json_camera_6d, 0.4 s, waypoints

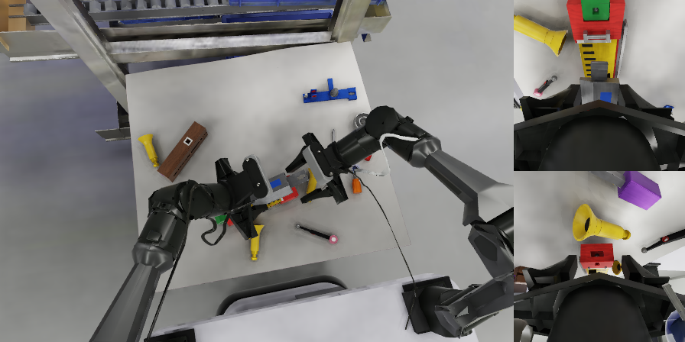R 94 27 725, -65 49 59, 40 87 -28, 63. L -2 52 678, 52 2 85, -37 -89 25, 44. Camera 750, 1 -27 -96
{"right": {"position": [0.094, 0.027, 0.725], "rotation": [0.647, -0.057, 0.760, 0.405, 0.871, -0.279], "gripper": 0.063}, "left": {"position": [-0.002, 0.052, 0.678], "rotation": [-0.764, 0.450, 0.461, -0.375, -0.893, 0.250], "gripper": 0.044}}

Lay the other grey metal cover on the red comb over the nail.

{"right": {"position": [0.087, 0.031, 0.740], "rotation": [0.647, -0.063, 0.760, 0.403, 0.874, -0.271], "gripper": 0.062}, "left": {"position": [-0.002, 0.052, 0.678], "rotation": [-0.765, 0.450, 0.461, -0.375, -0.893, 0.251], "gripper": 0.000}}
